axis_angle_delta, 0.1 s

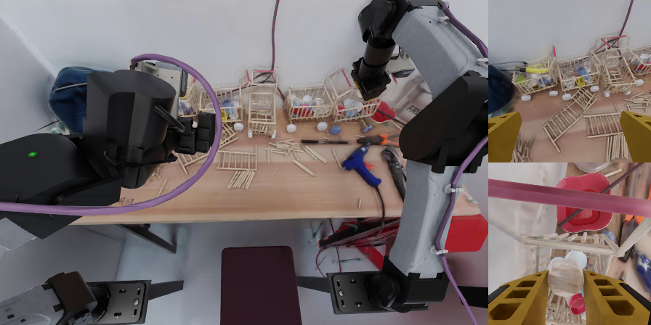R 506 -375 120, 17 -36 -92, -98 -19 -11, 29. L 317 108 235, 86 -15 -48, -18 -98 -1, 93. Camera 48 9 540, 47 -4 -88, -3 -100 3

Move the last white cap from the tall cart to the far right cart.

right position: 0.4 -0.2 -0.8; rotation: 0.10 -0.63 -0.77 0.7; gripper: 2.4
left position: -2.5 2.8 -1.0; rotation: 0.35 0.86 -0.37 9.5; gripper: 9.3
